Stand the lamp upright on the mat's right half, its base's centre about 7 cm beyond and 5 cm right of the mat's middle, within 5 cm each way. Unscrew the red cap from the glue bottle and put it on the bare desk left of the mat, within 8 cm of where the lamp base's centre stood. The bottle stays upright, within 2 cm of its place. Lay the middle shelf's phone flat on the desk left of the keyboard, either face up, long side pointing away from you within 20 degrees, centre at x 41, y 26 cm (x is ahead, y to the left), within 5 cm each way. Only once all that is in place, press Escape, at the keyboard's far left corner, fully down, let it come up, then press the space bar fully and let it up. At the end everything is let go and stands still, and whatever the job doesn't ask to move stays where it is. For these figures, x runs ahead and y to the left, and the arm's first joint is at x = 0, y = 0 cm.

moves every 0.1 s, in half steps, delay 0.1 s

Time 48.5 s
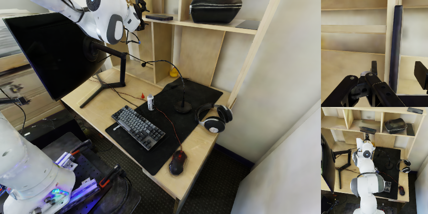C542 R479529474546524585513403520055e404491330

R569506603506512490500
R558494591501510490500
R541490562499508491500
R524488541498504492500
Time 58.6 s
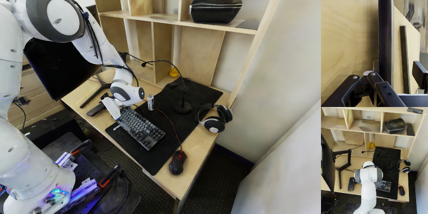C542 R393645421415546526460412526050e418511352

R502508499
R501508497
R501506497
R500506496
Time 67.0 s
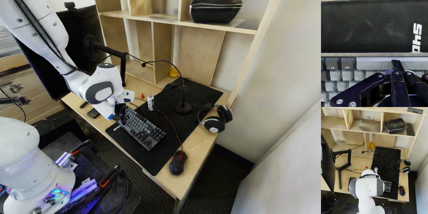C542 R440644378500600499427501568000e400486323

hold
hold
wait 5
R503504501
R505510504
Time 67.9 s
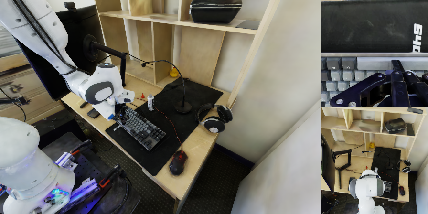C542 R440644377500600499427501568000e400486323

R506514506
R504520507
R503526505
R501528506
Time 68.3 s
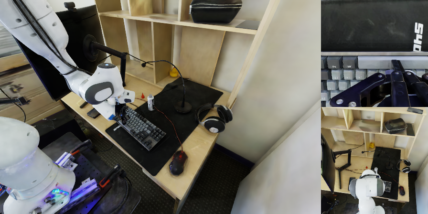C542 R441644377500600500427500568000e400487323

R501532506
R500534507
R501532509
R501534509
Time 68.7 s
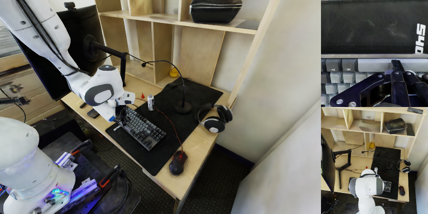C542 R440646377500600500427500568000e401487325

R503534510
R503532510
R500500500500500500500
hold
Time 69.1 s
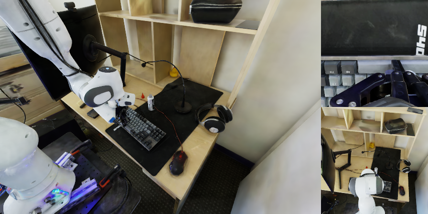C542 R440647377500600501427499568000e401488326

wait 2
R499480498
R499460498
R493426495500502500540
R483400491499504503540
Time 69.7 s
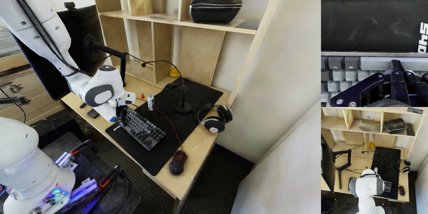C542 R442644377502600501425501566004e400486320

R473386486500506504540
R469380479502506503540
R471398478502506503540
R474418476501506502540
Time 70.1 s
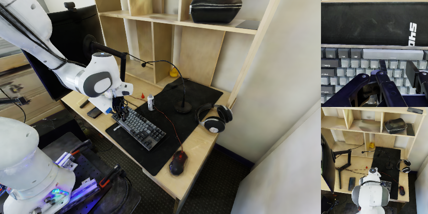C542 R440628376500600501425499566042e397482304

R482448481498506501540
R487474486497506499533
R492490491497506499524
R496498493495506499514
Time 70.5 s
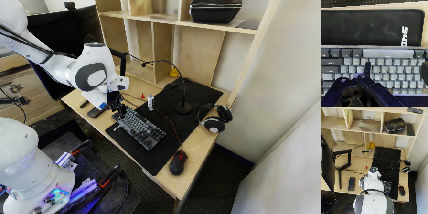C542 R437622374499600503425497566081e395482292

R500500496495506499500
R501498497495506499500
R502498499495506499500
R502498499495506499500
R502498499495506499500
R502498499495506499500
R502498499495504499500
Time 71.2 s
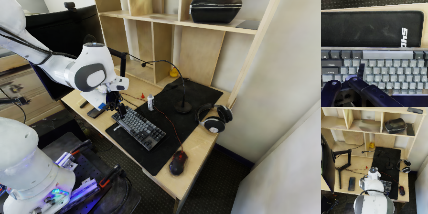C542 R437622373499600503426498567086e395482291

hold
R504498502
R505496501
R505496501
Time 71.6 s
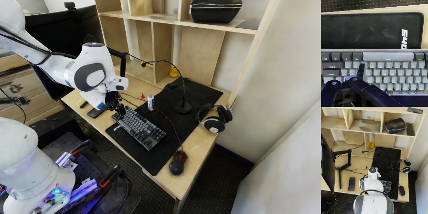C542 R437622373499600502426498568086e394482291

R505496501
R505496504
R505496504
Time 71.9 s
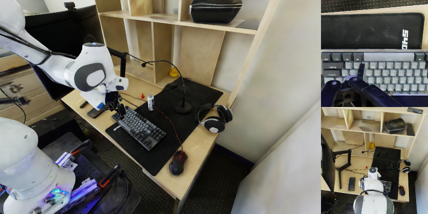C542 R437622372499600501426499568086e394482291

done
